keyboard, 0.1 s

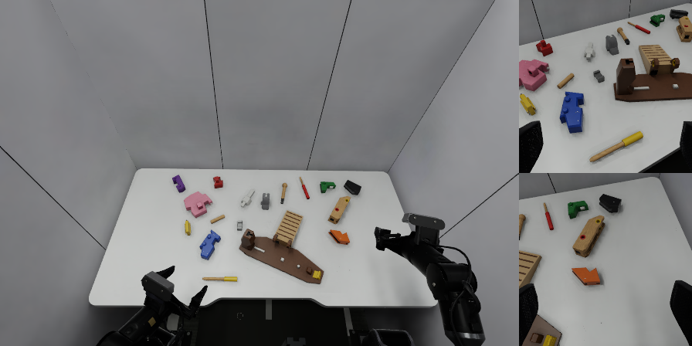R 384 647 325, 7 66 75, 99 6 -14, 95. L -176 737 231, 42 46 78, 88 0 -47, 100. Camera 970, 2 77 63, 100 -2 0

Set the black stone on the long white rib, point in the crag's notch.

R> d3 r1 w16 k1 e1 x1 L> d7 f2 s1 e2
